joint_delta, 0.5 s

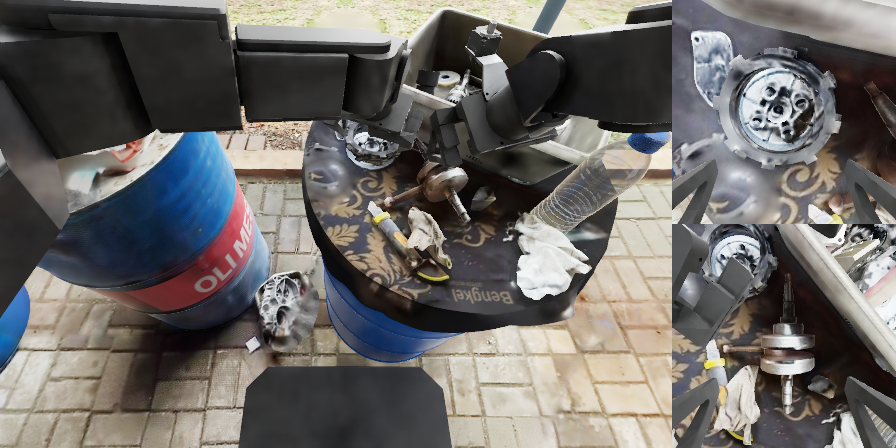R joints -93 42 108 -124 -110 -61 35, 527 -156 138, 39 13 -91, 31 -95 0, 98. L joints 76 -8 -95 83 87 55 -62, 613 -36 69, 24 -7 -97, -37 -93 -2, 99. Torso joints 63. Base. Camera 219 25 449, 50 0 -87, 0 -100 0

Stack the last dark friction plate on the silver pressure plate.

R500500500500500500500502 L549485511561508535470501
